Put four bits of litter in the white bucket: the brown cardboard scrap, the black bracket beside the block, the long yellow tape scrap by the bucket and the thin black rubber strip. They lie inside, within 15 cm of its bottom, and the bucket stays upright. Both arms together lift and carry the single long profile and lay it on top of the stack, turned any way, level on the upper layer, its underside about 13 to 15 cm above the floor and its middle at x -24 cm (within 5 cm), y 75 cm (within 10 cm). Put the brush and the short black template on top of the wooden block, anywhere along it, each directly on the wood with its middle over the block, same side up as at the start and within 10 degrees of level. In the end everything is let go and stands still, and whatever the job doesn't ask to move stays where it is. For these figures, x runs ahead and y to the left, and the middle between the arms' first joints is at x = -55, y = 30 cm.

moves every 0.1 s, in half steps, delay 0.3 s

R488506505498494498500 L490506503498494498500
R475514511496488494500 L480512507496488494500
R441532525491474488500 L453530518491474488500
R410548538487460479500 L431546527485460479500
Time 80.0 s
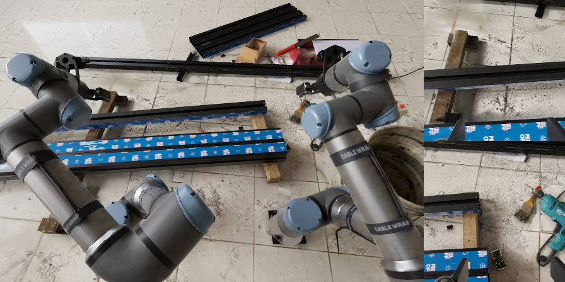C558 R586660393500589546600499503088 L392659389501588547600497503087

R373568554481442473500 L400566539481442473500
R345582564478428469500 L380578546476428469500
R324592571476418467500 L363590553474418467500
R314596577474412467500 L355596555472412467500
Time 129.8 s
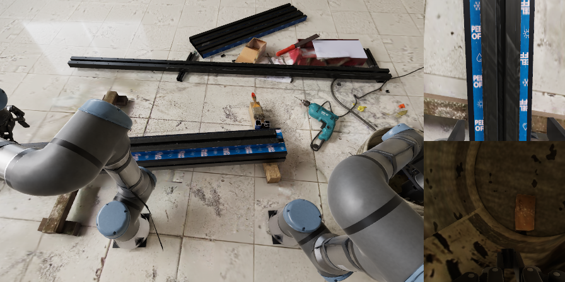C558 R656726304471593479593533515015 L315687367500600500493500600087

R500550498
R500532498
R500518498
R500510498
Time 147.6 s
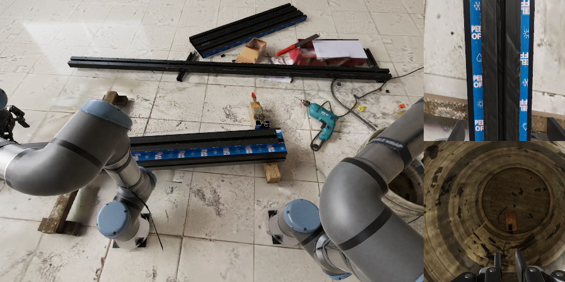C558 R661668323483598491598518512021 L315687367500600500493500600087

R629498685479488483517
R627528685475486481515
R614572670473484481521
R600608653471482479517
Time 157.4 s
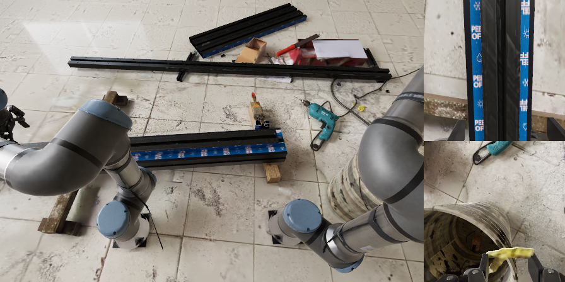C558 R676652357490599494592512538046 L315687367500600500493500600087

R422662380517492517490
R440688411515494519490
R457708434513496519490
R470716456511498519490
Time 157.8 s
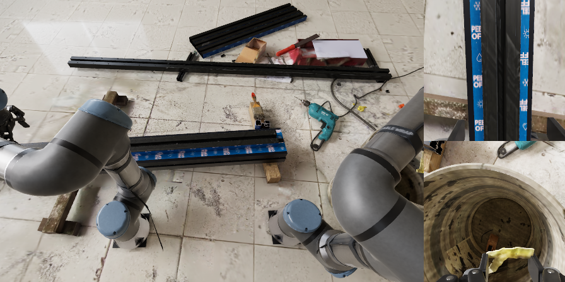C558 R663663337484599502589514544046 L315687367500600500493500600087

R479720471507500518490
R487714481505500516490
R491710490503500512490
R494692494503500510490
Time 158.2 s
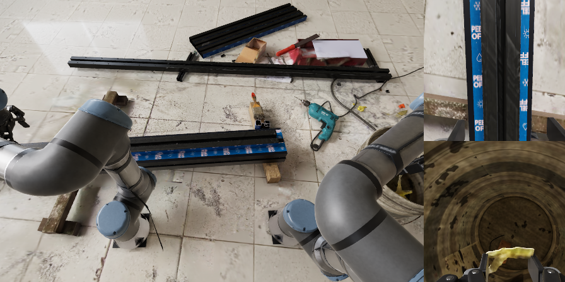C558 R657687328476597507587518547046 L315687367500600500493500600087

R496676496502500508490
R496650496
R496630496
R496606498
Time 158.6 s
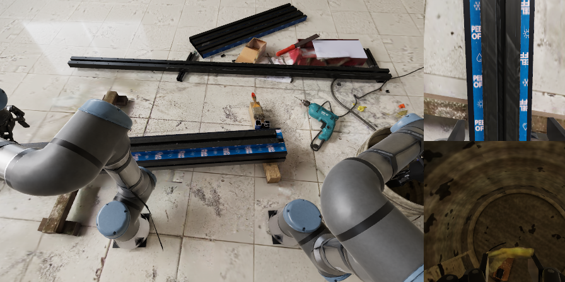C558 R656712327471595509586521547046 L315687367500600500493500600087

R498588498
R498566498
R498548498
R500532498
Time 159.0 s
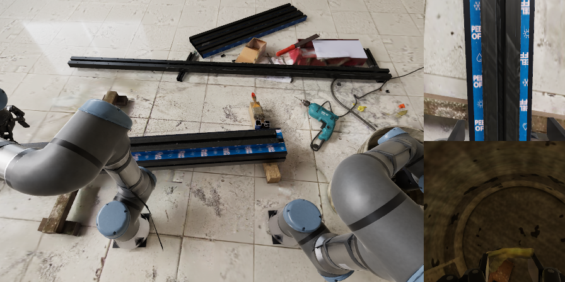C558 R656728326469595509585523547046 L315687367500600500493500600087

R500520500
R500510500
R500506500
hold
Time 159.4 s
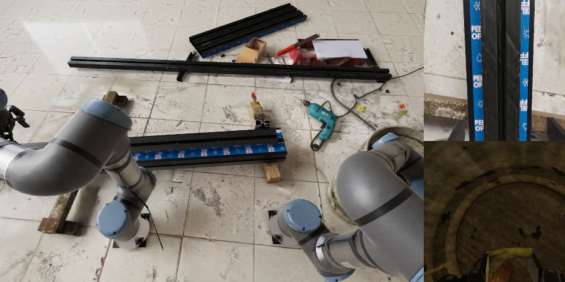C558 R656734326469595509585523547046 L315687367500600500493500600087

hold
hold
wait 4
R500498498500500500524
R500498500500500500524
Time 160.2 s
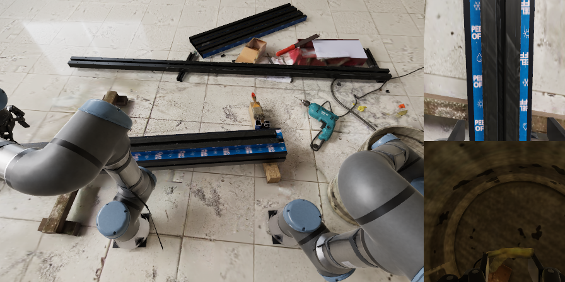C558 R656736326469595509585523547046 L315687367500600500493500600087

R500498500500500500524
R500498500500500500524
R500490500502500500524
R500484500502500498509
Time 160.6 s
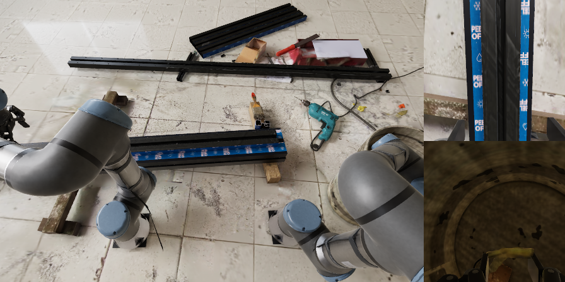C558 R656736326469595509585523547046 L315687367500600500493500600087

R500462500
R500444500
R500408500
R502380500
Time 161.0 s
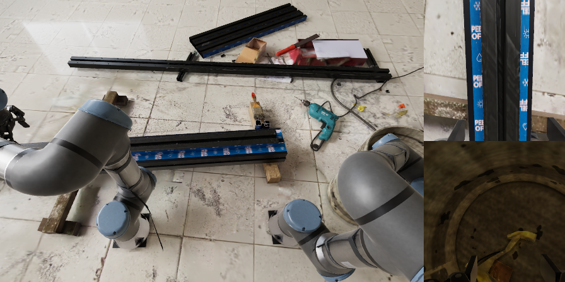C558 R656735326469595510585523547070 L315687367500600500493500600087

R502344500498500498500
R500316500498500494500
R500292500497500490500
R498276500495500486500
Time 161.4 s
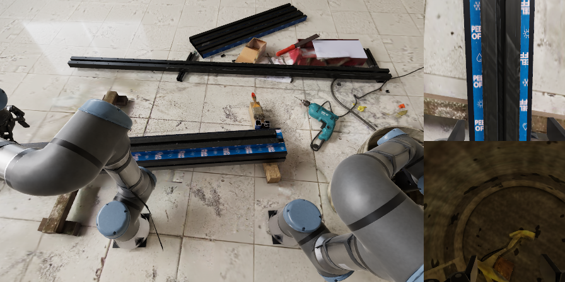C558 R656725326469595510585523547070 L315687367500600500493500600087

R498266498495500484500
R498260498493500482500
R498272498493500482500
R498286498495500482500
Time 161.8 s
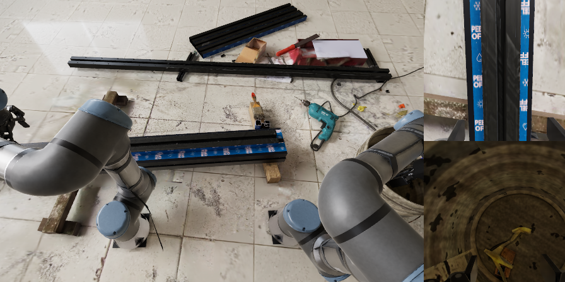C558 R656701326473596509586520547070 L315687367500600500493500600087

R498328498495500484500
R498364498497500488500
R498412500498500492500
R498446500
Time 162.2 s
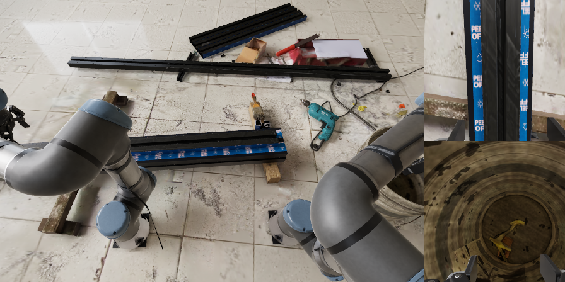C558 R656674326480598506587515546070 L315687367500600500493500600087

R500472500
R500486500
R500494500
hold
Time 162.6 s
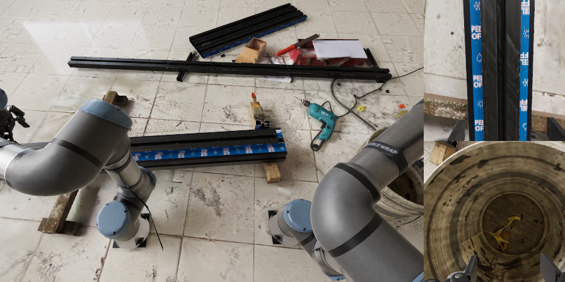C558 R656661326484599505588512546070 L315687367500600500493500600087

hold
hold
hold
hold
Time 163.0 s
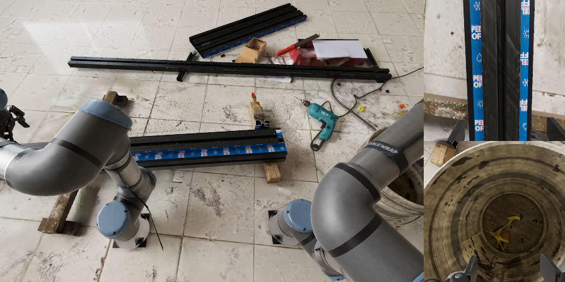C558 R656660326484599505588512546070 L315687367500600500493500600087

hold
hold
hold
hold
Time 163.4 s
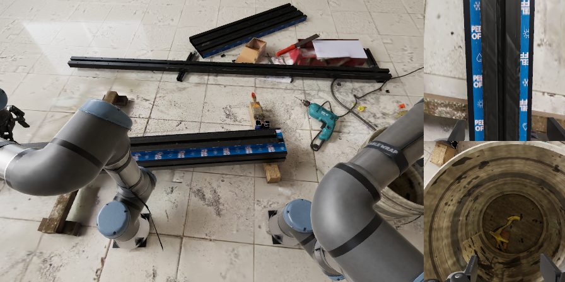C558 R656660326484599505588512546070 L315687367500600500493500600087

hold
hold
hold
hold
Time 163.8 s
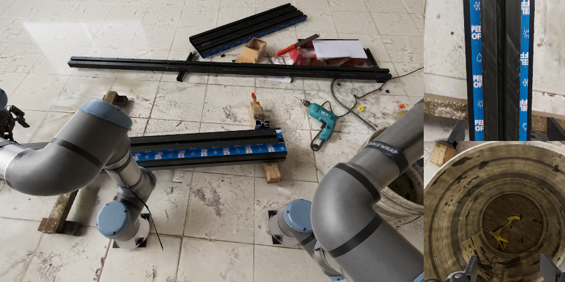C558 R656660326484599505588512546070 L315687367500600500493500600087

hold
hold
hold
hold
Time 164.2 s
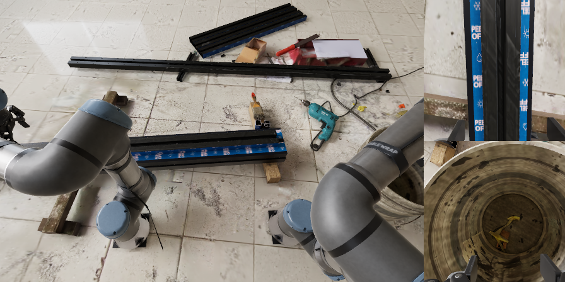C558 R656660326484599505588512546070 L315687367500600500493500600087

done
